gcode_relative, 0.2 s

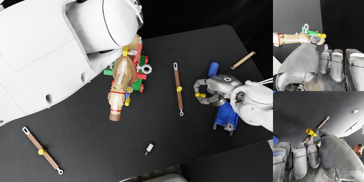R 431 -251 56, 2 36 -93, -99 13 3, 18, tips -38 -88 192, -36 -112 193, -18 -80 94, 2 -81 88, 23 -81 82. L 590 23 340, 53 36 -76, 58 -82 1, 31, tips -41 80 195, -39 118 195, -17 77 97, 3 78 91, 24 78 85. Camera 265 36 727, 33 -7 -94, -21 -98 0

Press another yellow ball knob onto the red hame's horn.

T1 G91 G1 X9.9 Y8.0 Z11.3 A2.8 B-0.8 C-0.9 S0.0
T2 G91 G1 X0.0 Y0.0 Z0.0 A0.0 B0.0 C0.0 S32.7
